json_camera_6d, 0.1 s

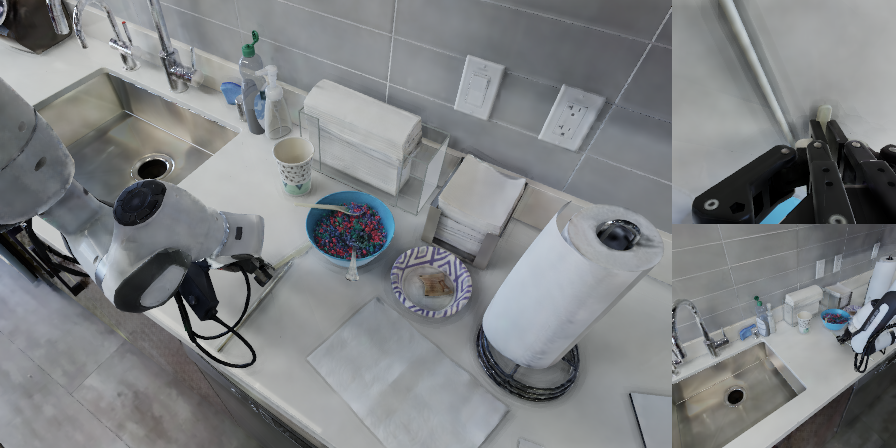R -135 88 838, 33 34 88, -65 -59 47, 8. Camera 724, 0 -62 -78
{"arm": {"position": [-0.135, 0.088, 0.838], "rotation": [-0.686, 0.727, -0.029, -0.650, -0.595, 0.473], "gripper": 0.008}}

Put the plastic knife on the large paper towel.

{"arm": {"position": [-0.155, 0.104, 0.793], "rotation": [-0.682, 0.730, -0.044, -0.658, -0.586, 0.473], "gripper": 0.000}}
